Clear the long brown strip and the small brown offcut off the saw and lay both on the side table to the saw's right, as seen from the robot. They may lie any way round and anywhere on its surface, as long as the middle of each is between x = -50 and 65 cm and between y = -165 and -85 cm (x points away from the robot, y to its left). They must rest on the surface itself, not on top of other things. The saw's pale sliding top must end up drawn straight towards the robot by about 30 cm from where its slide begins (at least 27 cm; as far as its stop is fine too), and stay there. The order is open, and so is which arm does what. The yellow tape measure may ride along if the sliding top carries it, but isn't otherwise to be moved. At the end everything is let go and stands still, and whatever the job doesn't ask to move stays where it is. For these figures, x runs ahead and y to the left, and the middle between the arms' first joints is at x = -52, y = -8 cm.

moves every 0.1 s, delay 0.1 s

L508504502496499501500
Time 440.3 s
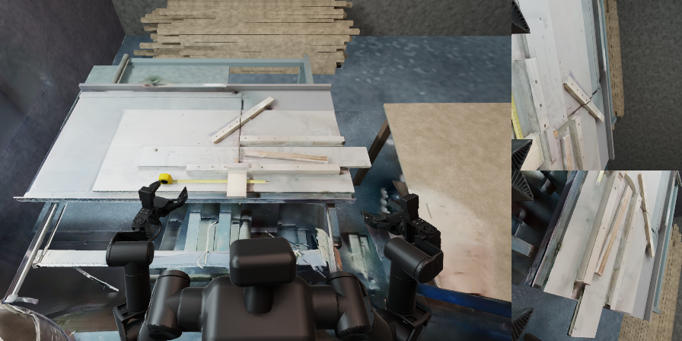C555 R607732377469556577592497539108e604747275 L417736403524527593597499475109e409757276

L516508504493498501500
L529507507490499502500
L535510508488498502500
L544509512486497502500
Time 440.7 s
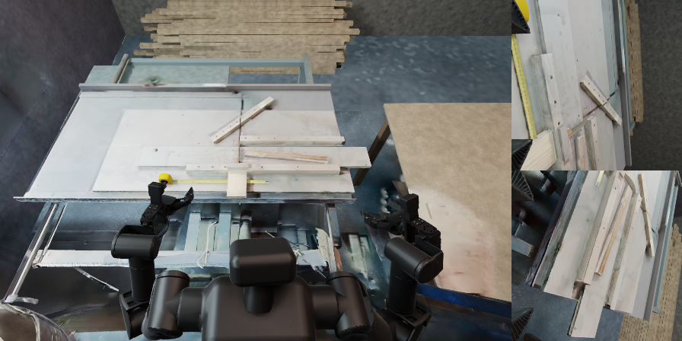C555 R607732377469556577592497539108e604747275 L425743405519543589598498480109e410757287

L550512513483497502500
L548522513477494504500e476465565
L558526512472493505500e475456572
L564530511467492506500e479448580
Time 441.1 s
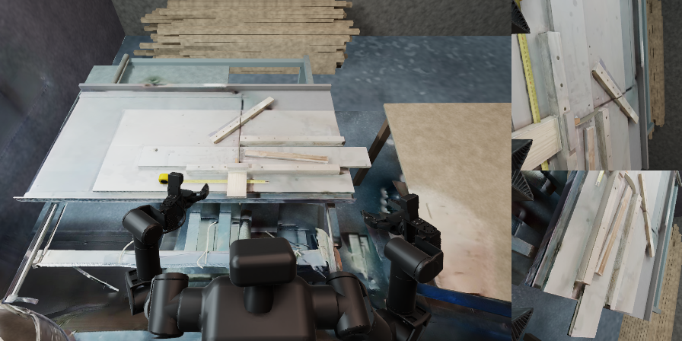C555 R607732377469556577592497539108e604747275 L439745411518551584598496482109e409752304

L565538509461490508500e480435585
L562547507457489510500e481420588
L552552505457488513500e492413585
L537549505463488515500e506420573
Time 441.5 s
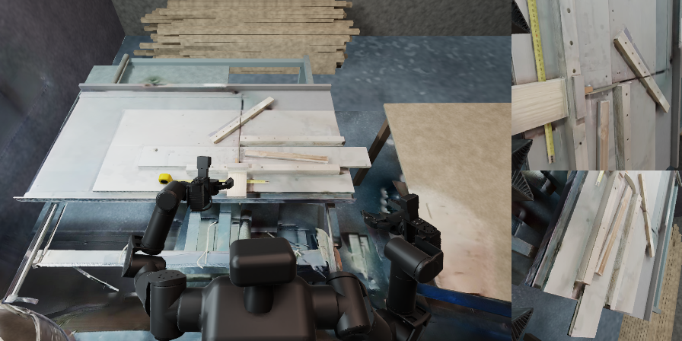C555 R607732377469556577592497539108e604747275 L464752415516575565599489487109e406736325

L528541508469489514500e520430562
L519527510479491512500e526448546
L515512511489495508500
L508504505495499503500
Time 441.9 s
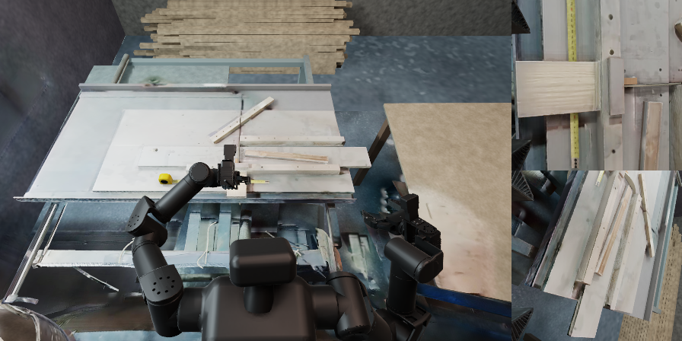C555 R607732377469556577592497539108e604747275 L475763418501592539600499500109e410718342

L502502502
hold
hold
hold
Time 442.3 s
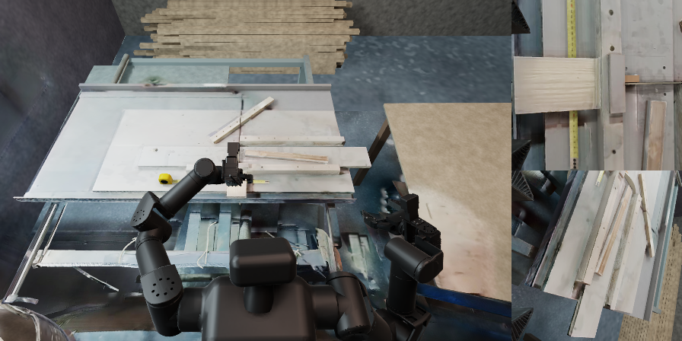C555 R607732377469556577592497539108e604747275 L475764419500593537600500500109e414716345

hold
L500509503
L501518506
L500530508
L500537509e503498502
L499537507e502498502
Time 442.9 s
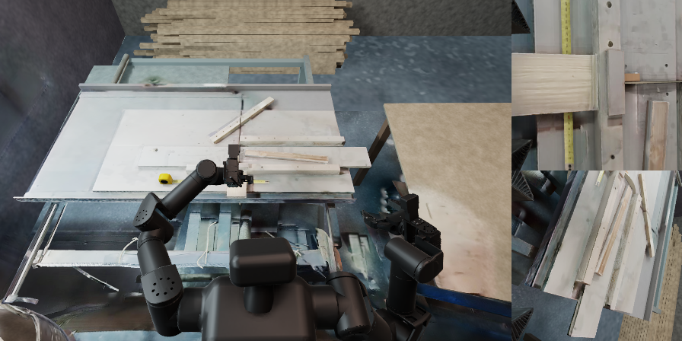C555 R607732377469556577592497539108e604747275 L476774422502593537600499499109e415717345

L496532507
L499527503
L500525499
L500520499
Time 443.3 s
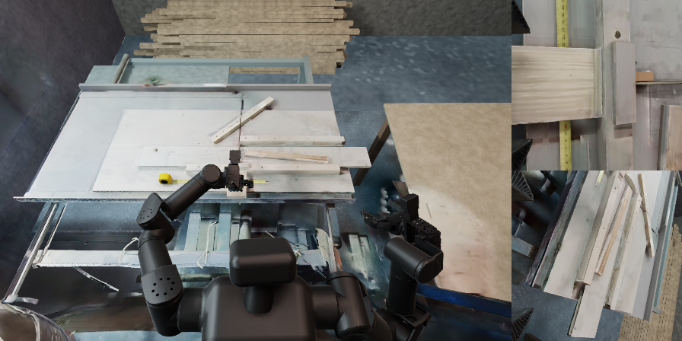C555 R607732377469556577592497539108e604747275 L475785424500593538600500499109e416718345

L500518499
L500511499500499500460
L500505499500499500460
L500501500500500500460
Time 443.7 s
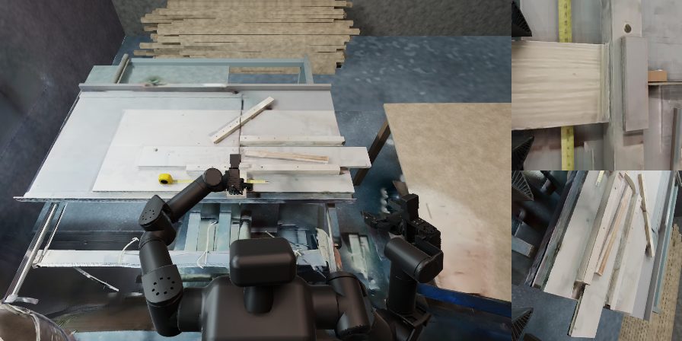C555 R607732377469556577592497539108e604747275 L475789424500593537600500500090e417720344

L501500499500500500460
L501500499500500500460
L501500499500500500460
hold
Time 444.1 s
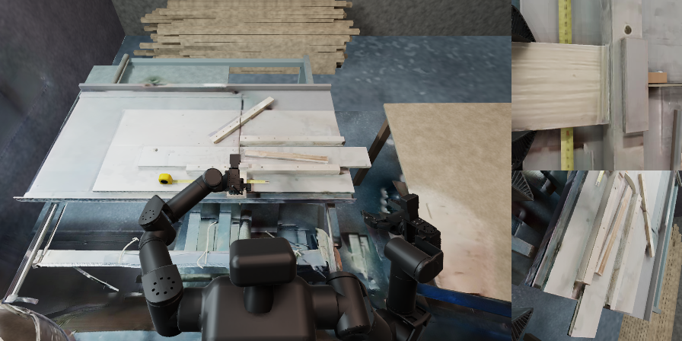C555 R607732377469556577592497539108e604747275 L475789424500593537600500500090e416720344

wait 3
R495503501499498499489 L501500498
R490506503499495498489 L500500495
R484509505498493498480 L500500489
R482511505497492498484 L500500484
R478513506497490497479 L500500477
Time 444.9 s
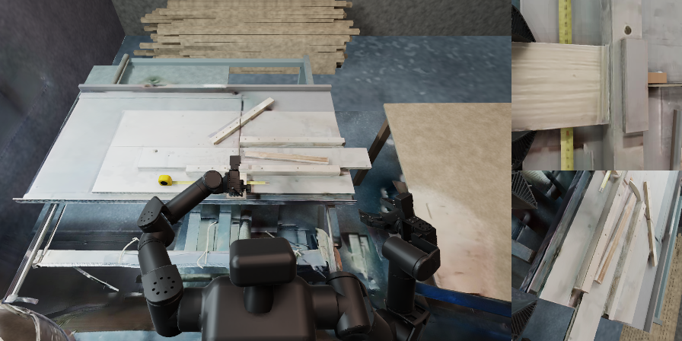C555 R602735378465559573588496547090e604746275 L475789420499593538600501501090e414722342

R475515507496489496485 L500500473
R472518508496487496480e510491499 L500500466
R470518508496486495486e512489501 L499500462e477503485
R471520507495487495480 L499500456e475502484
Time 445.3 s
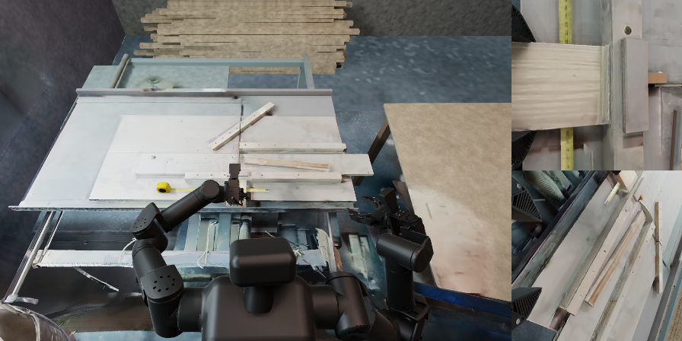C555 R591741381456564563579493561069e607744276 L475789408499593538600501501090e407725337

R469519508495486495485 L499500453
R469518509495486496490 L499500451
R469518509496486496500 L499500450
R469518509496486495500 L499500449
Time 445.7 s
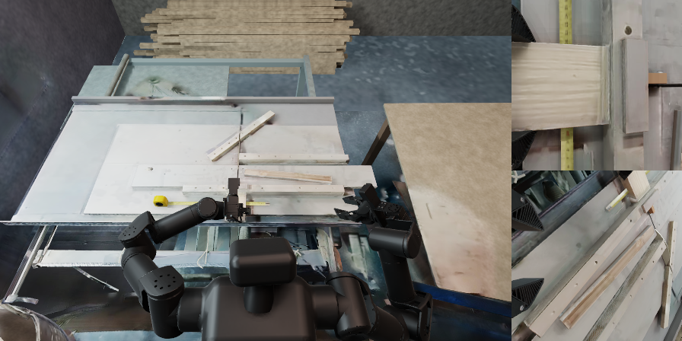C555 R578749384450571550565492576055e611740281 L475789389499593537600500501090e399727329

R469518508495486495500 L499500449e481498483
R470517509496486495500 L499500450e483496486
R470517509496486495500 L499500452
R469517509496486495500 L499500457
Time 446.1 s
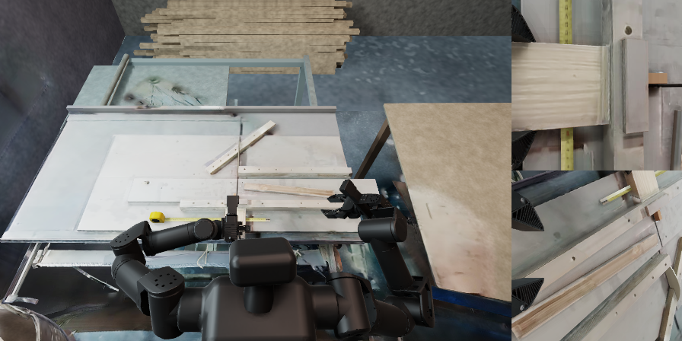C555 R566756387447577535548493588055e614736289 L475789369499593537600500501090e393727323

R469517509496486495500 L499501459
R470517509496486495500 L499501465
R470516509496486495500 L499501469
R472515509496487496500 L499500476
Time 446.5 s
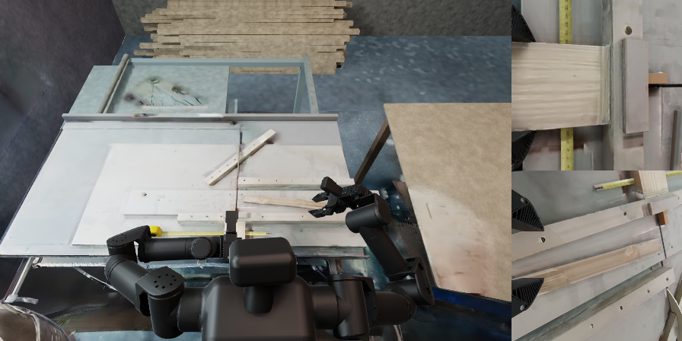C555 R553763389447582520529496595055e614732300 L475789355499593537600500501090e390723322

R474514509497487496500 L500501480
R478512508497489497500 L500501488
R480510507497491497500 L500500493
R484508506498493497500 L500500498501501500519
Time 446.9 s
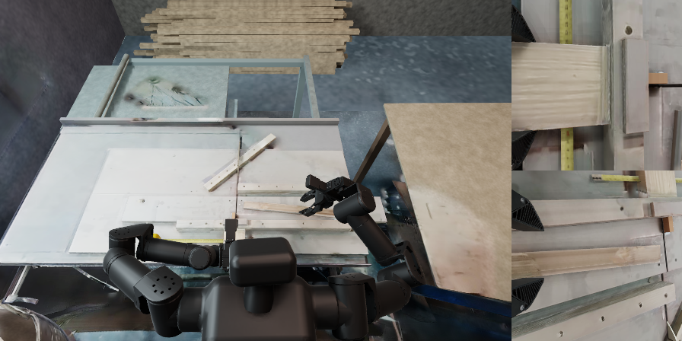C555 R544768392449585508514499599055e610731310 L475789349499593537600500501090e390720325

R486506505499494498500 L500500500500501500519
R493503503499497499500e500494509 L500500501500501500517
R498501501e502494504 L500500502501500500509
R502500501 L499500502
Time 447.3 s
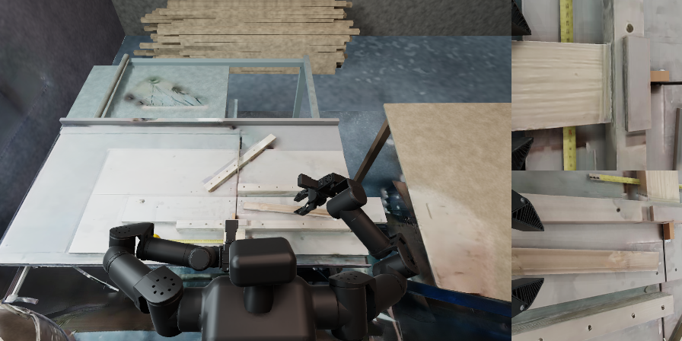C555 R541770393450586504509500600055e608730315 L475789348500593537600500500108e390719326

hold
hold
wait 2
R498508502
R494516504500501500500
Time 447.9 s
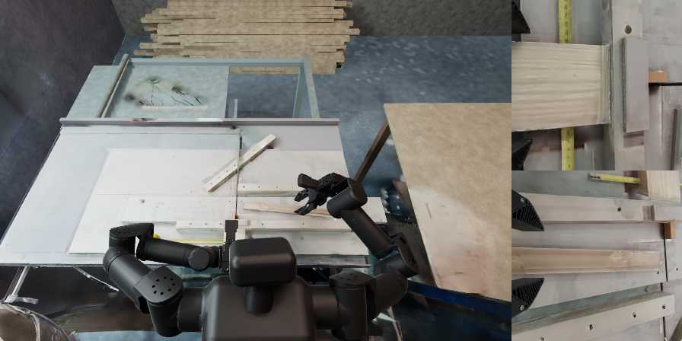C555 R541771394450587505510500600055e608730315 L475789349500593538600500500109e390719326

R490521502
R488521500
R490516499
R492512499
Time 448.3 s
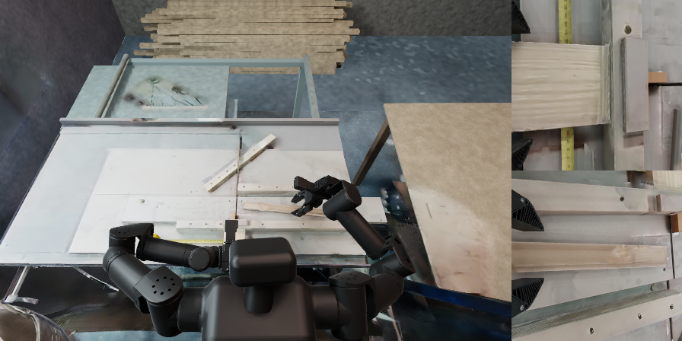C555 R537778394450587505510500599055e606733315 L475789349500593538600500500109e390719326

R494509500
R494509500
R496506499500500500460
R498503499500500500460
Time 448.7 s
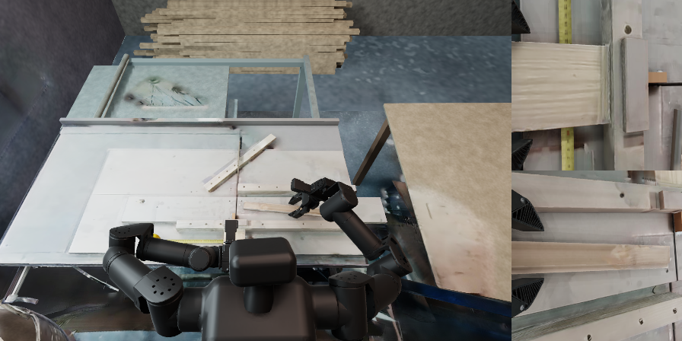C555 R535781394450587505510500599047e605734315 L475789349500593538600500500109e390719326

R499501499500500500460
R499500499500499500464
R499500499500499500464
R499500499500500500464
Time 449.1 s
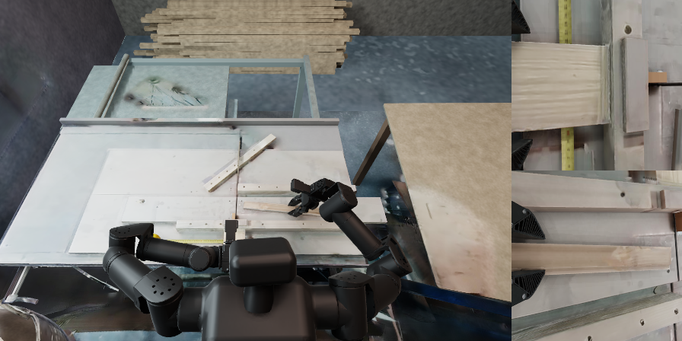C555 R535781394450587505510500599037e605734315 L475789349500593538600500500109e390719326

hold
hold
hold
hold
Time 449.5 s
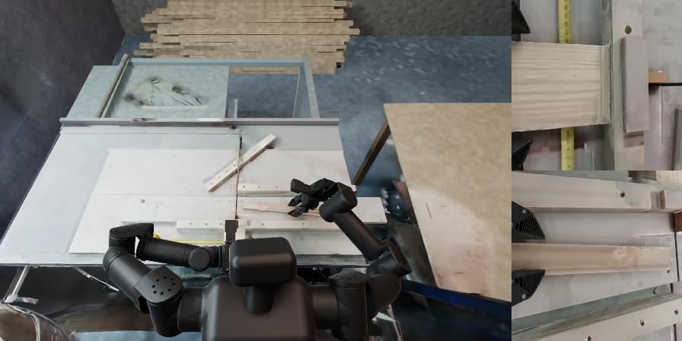C555 R535781394450587505510500599037e605734316 L475789349500593538600500500109e390717327

R499488500 L500488502
R499476500 L500476503499499500500
R511463503501506500490 L496459510500498500500
R523459504501512500490 L491450513501497500500
R545469504502515500490 L473454520502496499500
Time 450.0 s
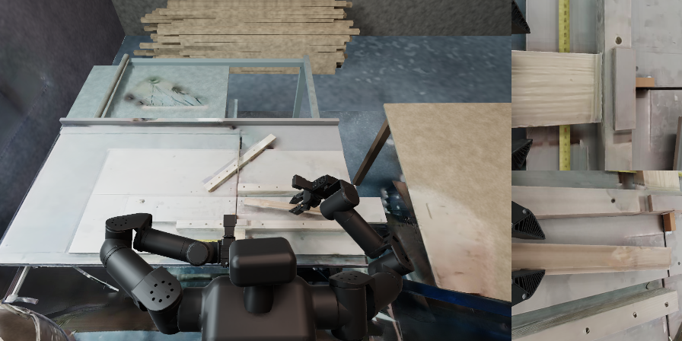C555 R539770394451587508519501598037e608731315 L473776350498594535600501503109e387706327

R561482504502516500490 L458464523502496499500
R573492503500518500490 L447476525502495500500
R573493502500517500490 L445484525502496500500e465479441
R574494503500517500490 L441488525501495500500
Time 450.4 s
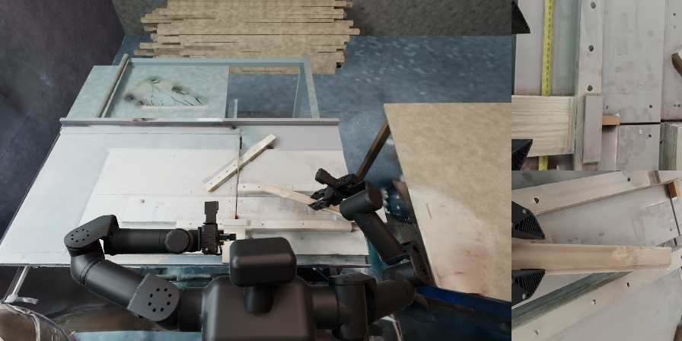C555 R565765396454586520540500592037e615727306 L454767357498593535600500507109e375694311

R574494503500517500490 L440489525500495500500
R574494502500517500490 L441489524500495500500
R574494500500516499490 L441488525501495500500
R574495498500516500490 L441488525501495500500
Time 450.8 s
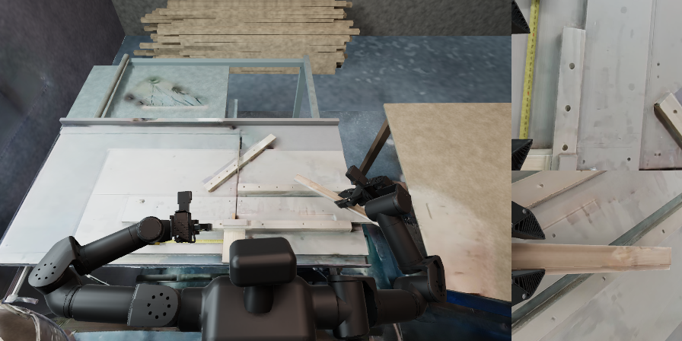C555 R593763398460587530559500581037e620723298 L430764364496594534599500511109e369691292

R573496496500517500490 L440488524501495500500
R573498493500517500490 L441488524501495500500
R573498491500517500490 L441489524500495500500
R573500487500518500490 L445489523500496500500
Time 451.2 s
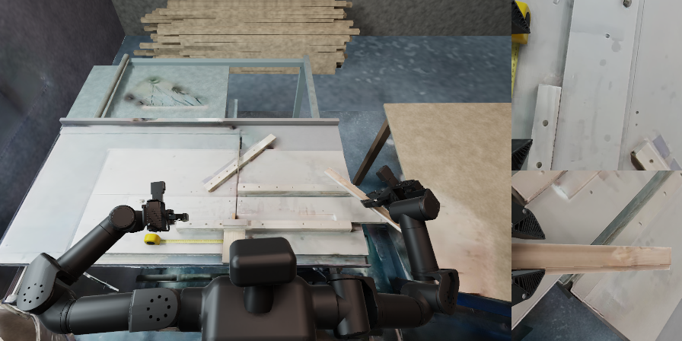C555 R622762396467587538576500565037e623721292 L407761372494594533599500516109e368691284

R572501485500518500490 L447489521501496500500
R571503482500519500490 L458491517501497500500
R570504480500520500490 L467492514
R568506476500520500490 L484494509
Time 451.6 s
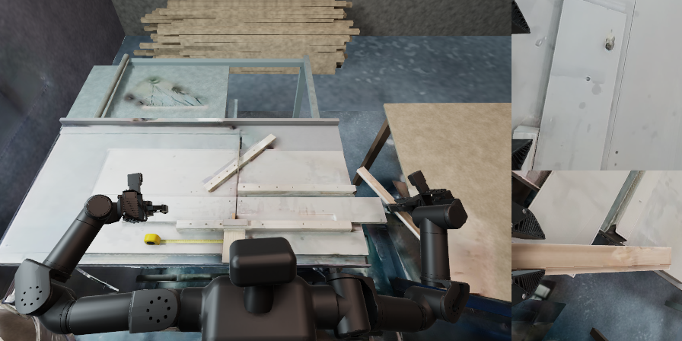C555 R650763390478587545590500543037e624720289 L389758378494594533598500519109e368691284

R567509473500520500490 L494496505
R566510471501519500490 L501498502
R564510470501518500490 L500498502
R562512470500518501490 L500498502
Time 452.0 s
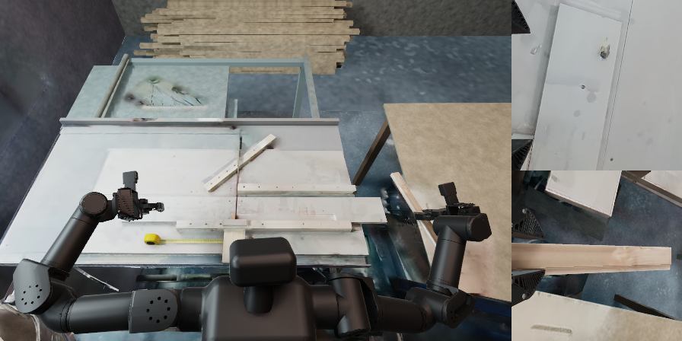C555 R677768379491587549598500518037e624719289 L388758378493594533598500520109e368690285

R561512472500518500490 L501498502
R550516478501516500490 L501498502
R538522483501515500490 L500498501
R524528489501513501490
